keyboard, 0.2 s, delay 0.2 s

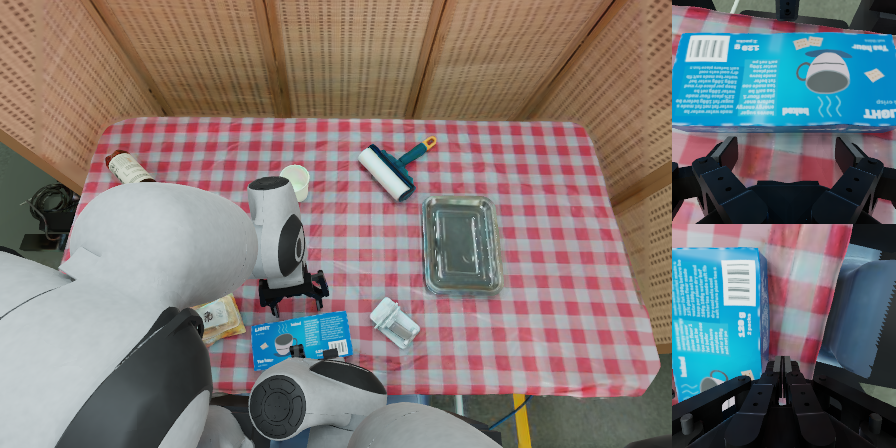R -73 815 -4, 1 100 10, 18 10 -98, 1. L -94 842 131, 8 85 -52, -99 0 -16, 85. Camera 878, -1 93 37, 100 1 0

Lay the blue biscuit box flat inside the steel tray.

R> d1 f2 w5 x1 L> d1 s4
